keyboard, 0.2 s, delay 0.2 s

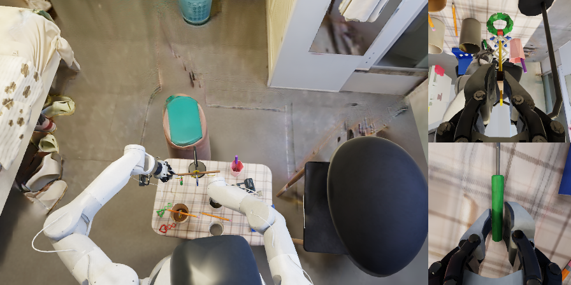R 159 1417 350, 50 86 9, 20 -2 -98, 13. L -164 1187 390, 50 87 4, -8 0 100, 8. Camera 1433, 2 91 42, 100 -2 0

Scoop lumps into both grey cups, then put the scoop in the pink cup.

R> x13 L> x8
